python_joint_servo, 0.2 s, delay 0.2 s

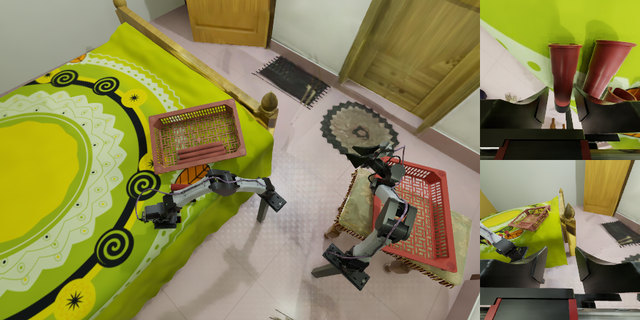R joints 22 108 64 66 -66 30, 358 68 264, 2 99 15, 98 1 -17, 61. L joints 153 139 115 -45 4 9, -464 490 17, -29 21 -93, 59 81 0, 55. Camera -429 23 1220, 34 35 -87, 72 -70 0
right.servo_j([0.381, 1.890, 1.109, 1.149, -1.145, 0.515])
right.gripper.move(0.061)
left.servo_j([2.677, 2.423, 2.010, -0.790, 0.061, 0.150])
left.gripper.move(0.055)

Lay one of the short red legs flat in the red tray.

right.gripper.move(0.062)
left.servo_j([2.676, 2.422, 2.005, -0.795, 0.059, 0.148])
left.gripper.move(0.012)
